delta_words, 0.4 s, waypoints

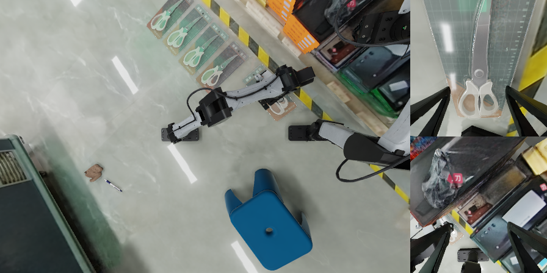R 347 546 261, -1 90 44, 100 0 1, 98. L 132 830 149, -1 100 -1, 78 2 62, 96. Camera 853, -21 98 -4, 98 21 0

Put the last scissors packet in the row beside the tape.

R right 0 L right 3 down 10 away 1 tipaway 0 open 1
